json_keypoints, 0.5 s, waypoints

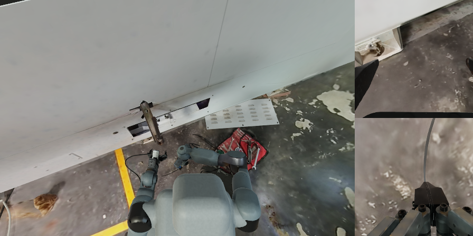R 344 35 61, -4 3 -100, 60 80 0, 1. L 418 211 226, 80 -11 -59, -13 -99 1, 101. Camera 16 56 1563, 45 1 -89, 0 -100 -1
{"right": {"points": [348.5, 32.1, 180.9, 337.2, 26.9, 61.0, 350.2, 43.9, 61.0]}, "left": {"points": [321.6, 224.6, 296.6, 409.9, 151.0, 226.7, 425.9, 271.4, 225.7]}}

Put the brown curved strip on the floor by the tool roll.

{"right": {"points": [332.2, 36.5, 156.9, 322.2, 31.9, 37.0, 333.8, 48.2, 37.1]}}
